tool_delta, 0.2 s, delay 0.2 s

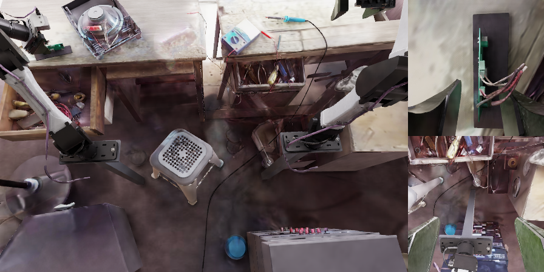R 408 516 549, -4 88 46, 100 1 7, 87. L -651 779 667, 47 81 34, 37 16 -91, 42. Camera 826, -1 94 33, 100 1 0

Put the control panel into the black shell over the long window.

R500500500 L502501502500500500458
